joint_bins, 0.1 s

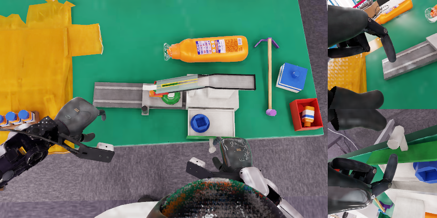R joints 15 -25 39 -115 57 10 36, 238 -156 54, 21 25 -94, 98 -4 21, 37, tips 26 121 120, 35 130 153, 23 95 76, -2 102 77, -25 106 74. L joints -20 50 -45 -115 -32 -28 9, 309 205 133, 0 -16 -99, -85 52 -9, 46, tips 48 -118 122, 49 -138 149, 20 -97 66, 0 -104 68, -17 -108 66. Camera 145 9 985, 24 0 -97, -1 -100 0

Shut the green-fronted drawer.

132 135 121 134 134 128 119 89 128 128 128 128 128 128 128 128 128 128 128 128 128 128 128 128 128 128 128 128 128 128 126 128 128 128 128 128 128 128 128 128 128 128 128 128 128 128
